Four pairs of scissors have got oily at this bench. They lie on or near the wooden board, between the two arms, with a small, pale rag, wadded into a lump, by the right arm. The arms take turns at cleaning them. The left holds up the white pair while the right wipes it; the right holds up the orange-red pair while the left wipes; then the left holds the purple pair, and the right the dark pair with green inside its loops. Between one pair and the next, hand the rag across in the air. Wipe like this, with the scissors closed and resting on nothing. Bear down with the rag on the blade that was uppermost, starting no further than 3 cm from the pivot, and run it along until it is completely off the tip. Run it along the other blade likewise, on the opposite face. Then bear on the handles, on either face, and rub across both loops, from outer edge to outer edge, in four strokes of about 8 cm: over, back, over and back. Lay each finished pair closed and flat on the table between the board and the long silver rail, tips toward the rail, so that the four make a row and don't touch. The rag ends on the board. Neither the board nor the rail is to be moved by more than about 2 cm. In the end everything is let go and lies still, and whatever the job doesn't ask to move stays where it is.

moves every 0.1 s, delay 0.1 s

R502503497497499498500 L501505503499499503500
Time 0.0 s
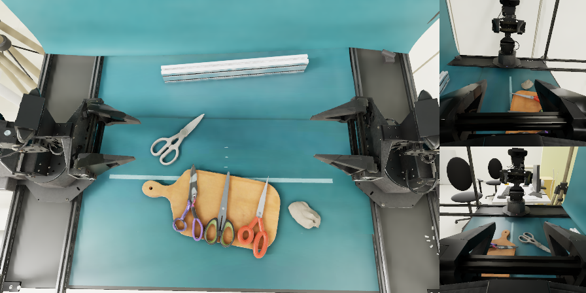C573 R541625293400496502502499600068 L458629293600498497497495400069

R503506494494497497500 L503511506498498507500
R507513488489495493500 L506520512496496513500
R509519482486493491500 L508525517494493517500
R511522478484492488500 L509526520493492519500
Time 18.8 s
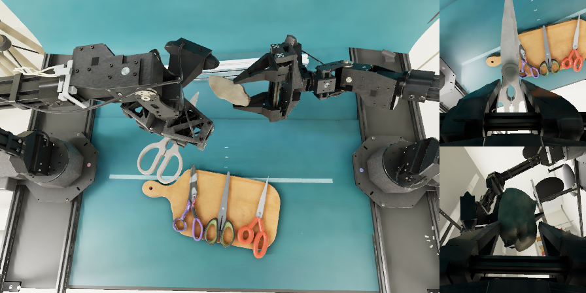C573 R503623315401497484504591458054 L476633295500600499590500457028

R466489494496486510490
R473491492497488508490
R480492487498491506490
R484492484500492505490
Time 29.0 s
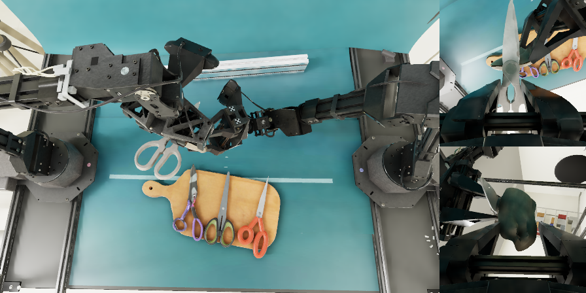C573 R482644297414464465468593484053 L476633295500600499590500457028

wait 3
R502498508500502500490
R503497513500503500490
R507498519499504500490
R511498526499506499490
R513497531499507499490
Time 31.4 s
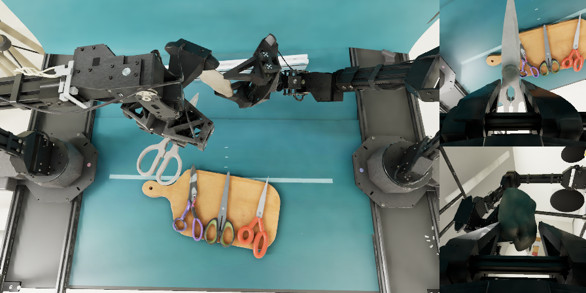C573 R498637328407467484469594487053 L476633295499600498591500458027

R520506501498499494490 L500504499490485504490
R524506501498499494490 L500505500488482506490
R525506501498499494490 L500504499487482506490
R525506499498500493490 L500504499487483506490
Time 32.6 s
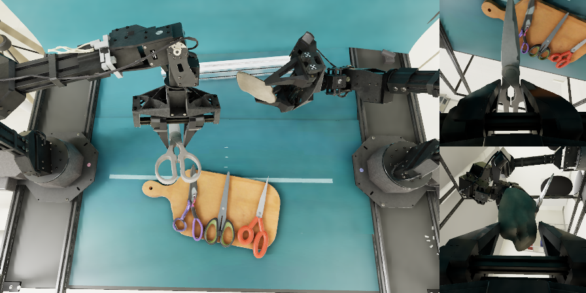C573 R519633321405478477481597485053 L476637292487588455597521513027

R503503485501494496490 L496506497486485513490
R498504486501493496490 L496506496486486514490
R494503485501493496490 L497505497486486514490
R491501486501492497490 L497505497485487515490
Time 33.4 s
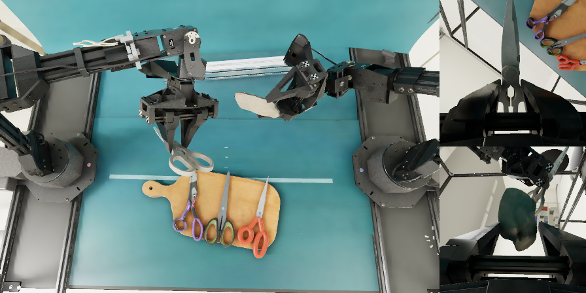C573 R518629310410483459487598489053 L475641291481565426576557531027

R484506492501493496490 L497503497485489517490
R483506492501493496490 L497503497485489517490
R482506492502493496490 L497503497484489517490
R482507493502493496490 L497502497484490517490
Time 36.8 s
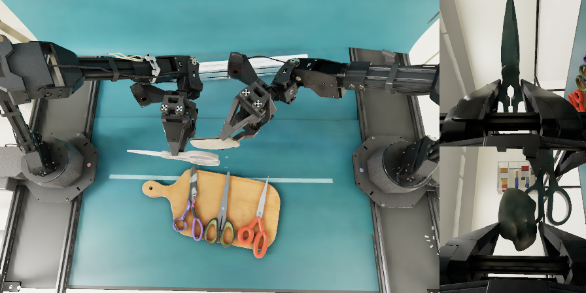C573 R498633292427500432500600499053 L474645288489500401506600499027

R504500491
R504498491
R504497492
R505510492501499498490
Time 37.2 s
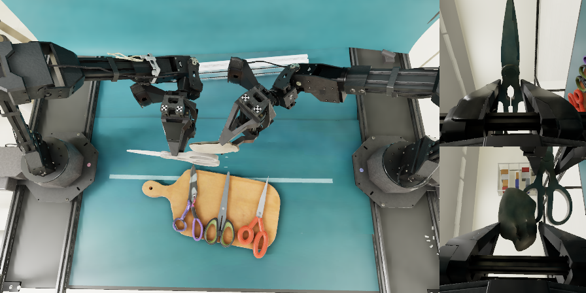C573 R497633291426499433500600499053 L474645288489500401506600499027

R506522491500498494490
R507536491500498491490
R507544490500497489490
R507537492500498491490
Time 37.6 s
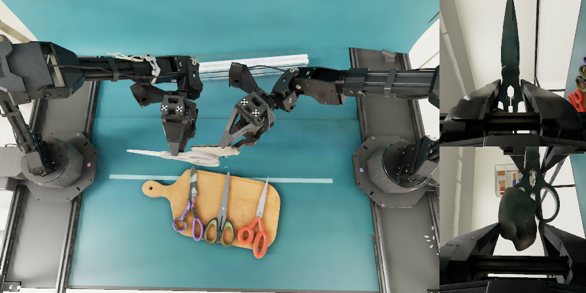C573 R498639290426503433506600498053 L474645288489500401506600499027

R508535492500498492490
R509537493500498491490
R509534493500498492490
R508527494500498493490
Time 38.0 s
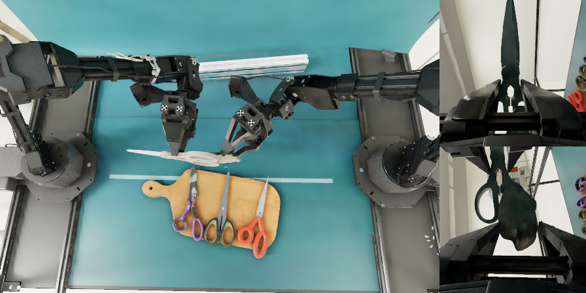C573 R499651290427510432516599497053 L474645288489500401506600499027

R506512494501498497490
R504500494501499500490
R501485494501499504490
R499472495501499508490
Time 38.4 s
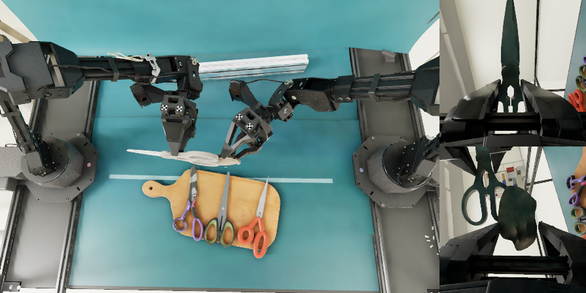C573 R500654290427512432519598497053 L474645288489500401506600499027

R499457495502498511490
R498449495502498513490
R500448495502498513490
R501451495501499513490
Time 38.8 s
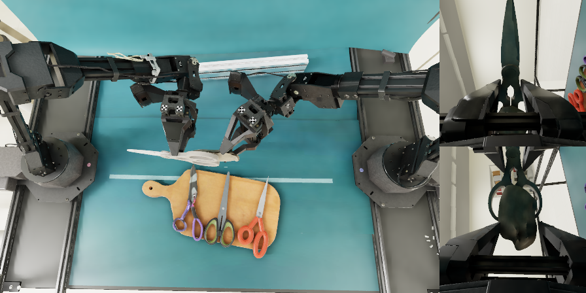C573 R498642289427505432509600499053 L474645288489500401506600499027

R502462495501499510490
R502470496501499508490
R502486496501499504490
R503498496501499500490
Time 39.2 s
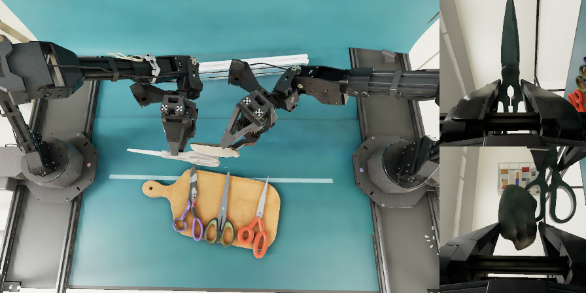C573 R498632289426499432499600499053 L474645288489500401506600499027

R503514495500499496490
R503527496500499493490
R505540495500498490490
R507547495500498489490
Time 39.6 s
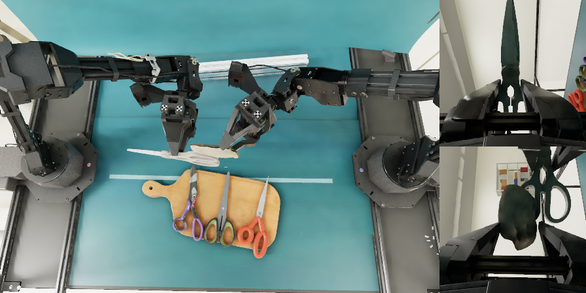C573 R498636289426501432503600499053 L474645288489500401506600499027

R507537495500499491490
R508535495500499491490
R509537496500499491490
R508534496500499492490
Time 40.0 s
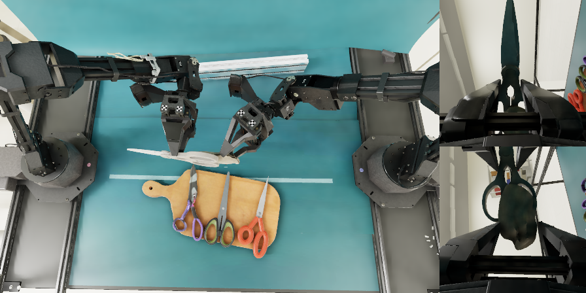C573 R499648289427509432514599498053 L474645288489500401506600499027

R508527496500499494490
R505511496500499498490
R504500496
R501484496501499504490
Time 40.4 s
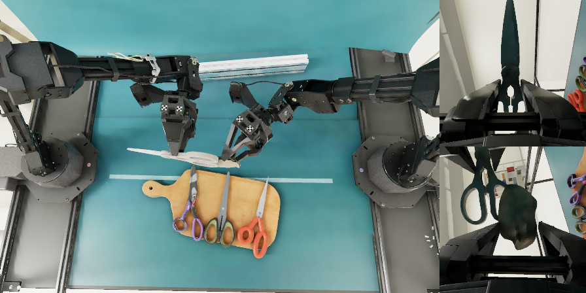C573 R500654288427512432519598497053 L474645288489500401506600499027

R499472497501499508490
R498457496502499511490
R497448497502499514490
R499448496502498513490
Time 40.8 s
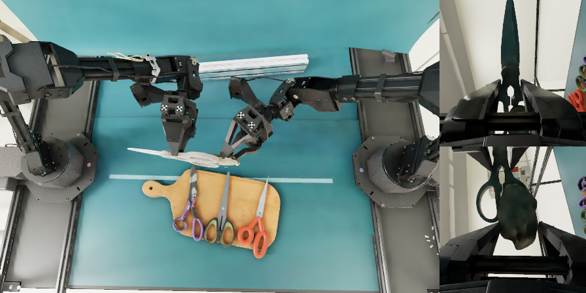C573 R499646288427507432512599498053 L474645288489500401506600499027

R500451496501498512490
R502463497501499510490
R503473497501499507490
R503487502501499503490
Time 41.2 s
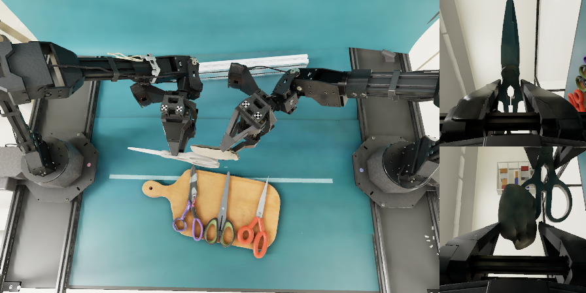C573 R498633288427500432501600499053 L474645288489500401506600499027

R503496508
R503498507
R502499511
R502501513
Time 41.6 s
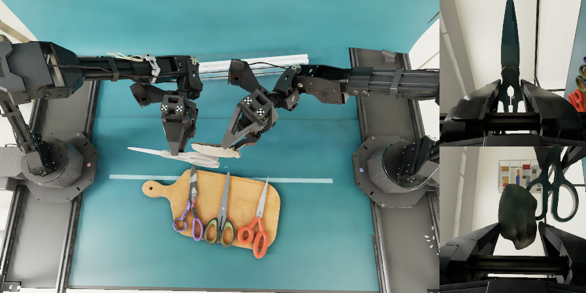C573 R499632289428499431499600499053 L474645288489500401506600499027

R502502514500501499490
R502502513
R501502511
R501501511
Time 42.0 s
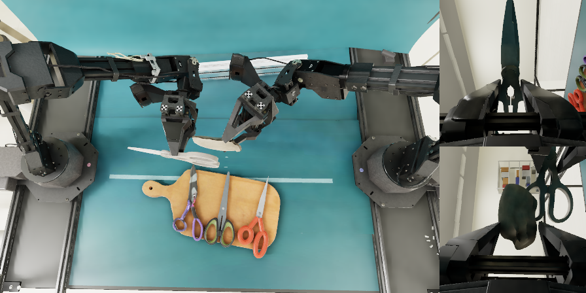C573 R499632292427499431499600499053 L474645288489500401506600499027

R502502511
R501501509
R501501507
R501500504
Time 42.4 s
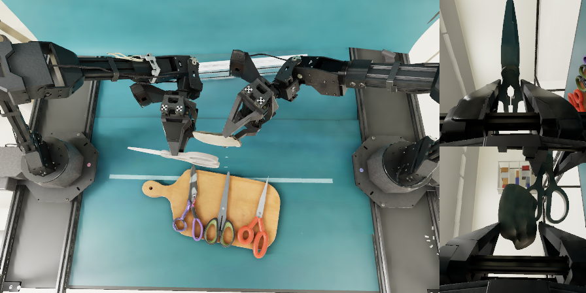C573 R499632294427499431500600499053 L474645288489500401506600499027

R501500503
R501500504
R501500503
R501500503
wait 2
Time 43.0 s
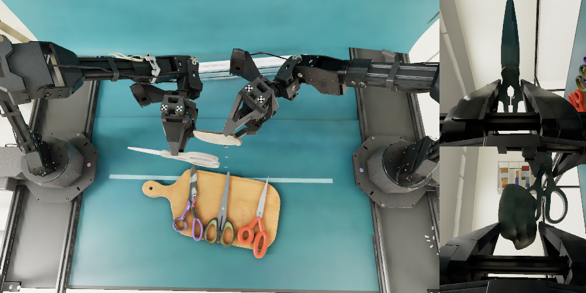C573 R499633295427499432500600499053 L474645288489500401506600499027

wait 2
R501500500502502502490 L497503503504498498490
R501500500503505504490 L493506505508496496490
R503500500506510507490 L491511511513494492490
R507498498508513509490 L491515515516493490490
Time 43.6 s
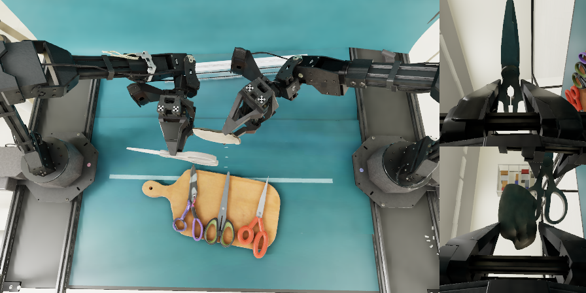C573 R499633296424499435497600502053 L473646289492506401510599505027

R508498497510515509490 L492518517518494490490
R509499496511516509490 L494519518519495490490
R509502496512515508490 L495520518519497489490
R509503496513515507490 L496520518520499489490
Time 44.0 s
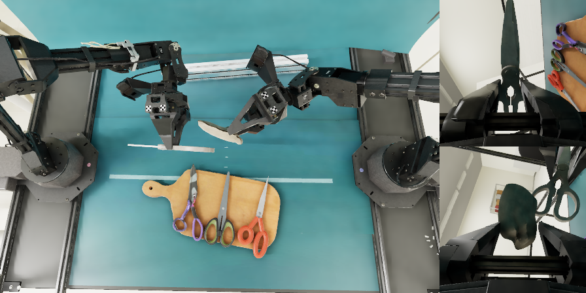C573 R501632297414497450486598517053 L471651295501528404523593527027

R509503497514515506490 L496520518520500490490
R510504496514514504490 L497520518520501490490
R510505496515514503490 L497520518520503490490
R510507497516513502490 L497521518520505490490
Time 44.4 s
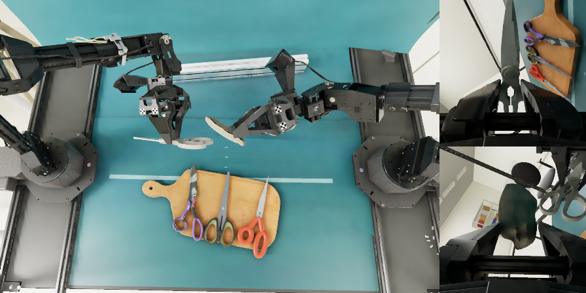C573 R503632298406497466483591537053 L470657301506549413536580548027

R510507497516512500490 L497521518519506491490
R510509498517512499490 L498521518519506491490
R510510498517511497490 L498521518519508492490
R510511497518511496490 L498521518519509492490
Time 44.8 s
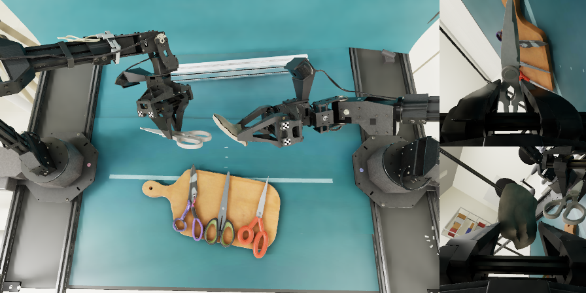C573 R506633298402500482489580559053 L469664307509567426549562562027

R509511498518510494490 L499521516519511492490
R509514498517508493490 L499521515519512493490
R509515498517507491490 L499521515518513494490
R509515499517506489490 L499521515518514494490
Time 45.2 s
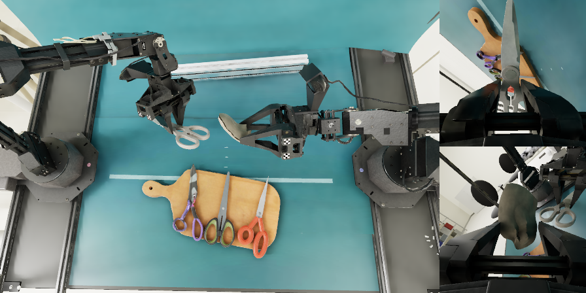C573 R508635299400508496502564576053 L469670313509581442562541567027

R509516498517504487490 L500520515518515494490
R509517498517502486490 L499521515517516495490
R507516498516500485490 L499521514517517496490
R505513498515498484490 L499522514516518496490
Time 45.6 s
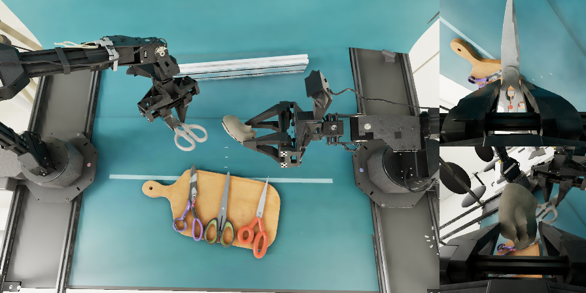C573 R511640300403523505515545588053 L469677319507591459575523562027

R504511498514497484490 L500522514516518497490
R504511499515495483490 L500523513515519498490
R503511499515494483490 L499524512514520499490
R502510499514493483490 L499526512514520500490
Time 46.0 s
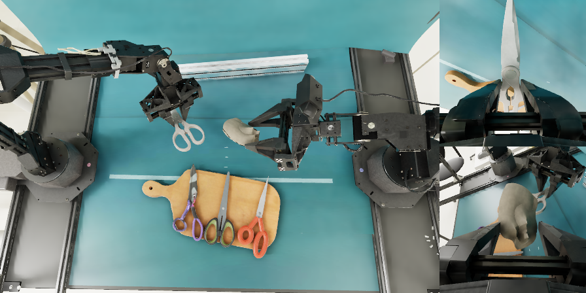C573 R512645301409541509520525595053 L469682323505597475587508548027

R502512499511492482490 L499526511513521500490
R502514499508492481490 L499527510512521501490
R501515500506492482490 L499527507511521502490
R501514502506491482490 L499527506511521502490
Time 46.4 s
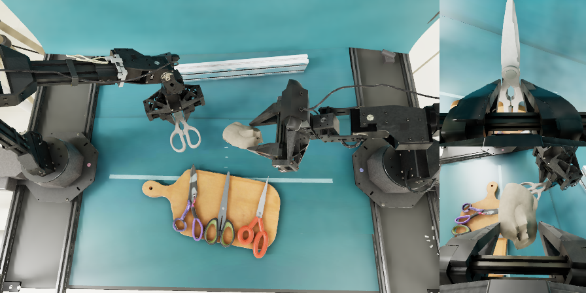C573 R513648301419558507513506599053 L469689327503599488596501528027

R500511502503492487490 L499527503508516502490
R500507501501494492490 L499526502505510502490
R499505501500497495490 L499523501502506502490
R499504500500498496490 L498520501501505502490
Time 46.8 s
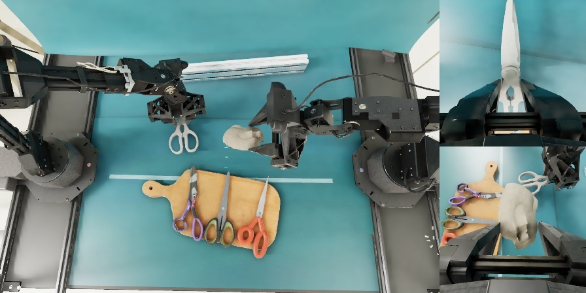C573 R514651301427569503505501600053 L469696328501600496599499514027

R499503500500498498490 L498515500501504502490
R499503500 L498513500501503502490
R499502500 L499514500501503501490
R500503500 L499515500501503501490
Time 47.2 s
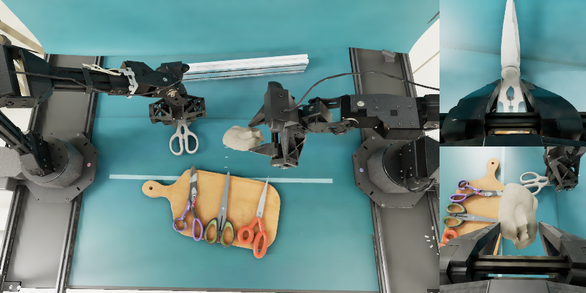C573 R514651301429570502503501600053 L469700328501600496599499512027

L498515500501503502490
L498514500501503502490
L498511500501503502490
L498509500
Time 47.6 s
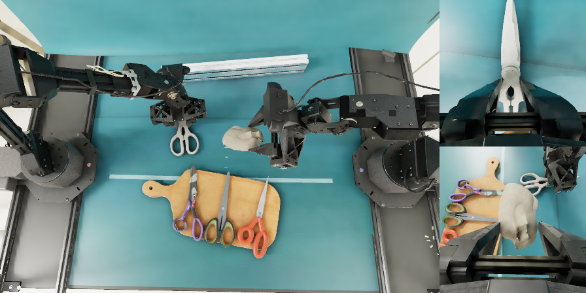C573 R514651301429570501503501600053 L469702328501600497599499512027

L499507499501503501490
L499507500
L499506499
L499506499501502502490
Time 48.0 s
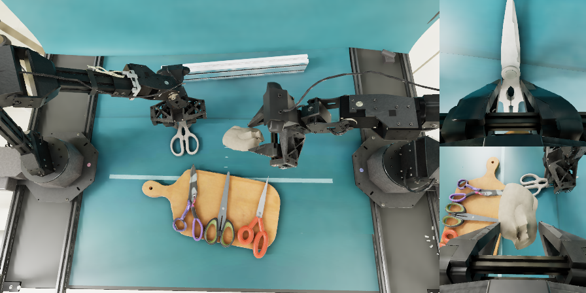C573 R514651301429570501503501600053 L469703328501600497599499512027

L499505499
L499504500
hold
hold
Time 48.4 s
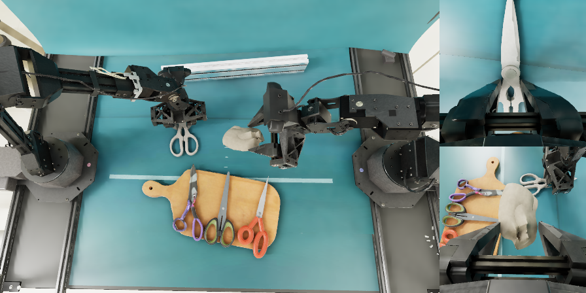C573 R514651301429570501503501600053 L469704328500600497599500510027

L500500500
L500499500
L500499501500500500515
L500499501500500500515
L500499501500500500513
hold
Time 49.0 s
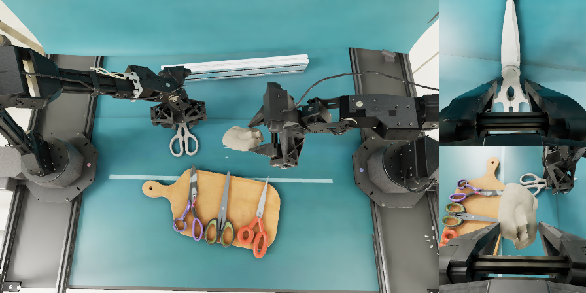C573 R514651301429570501503501600053 L469704328500600498599500510040

hold
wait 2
L500494500
L501488501
L502476500500502498500
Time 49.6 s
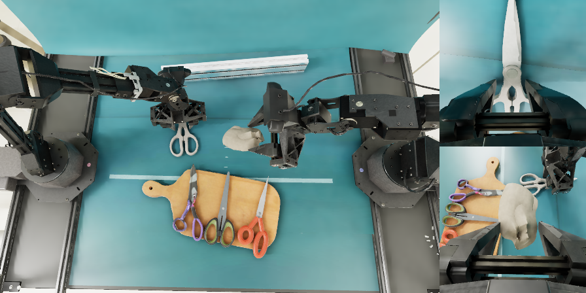C573 R514651301429570501503501600053 L468704328498600497599502510041

L505465502502505495500
L507461501503510491500
L507463499504514488500
L507466496504517487505
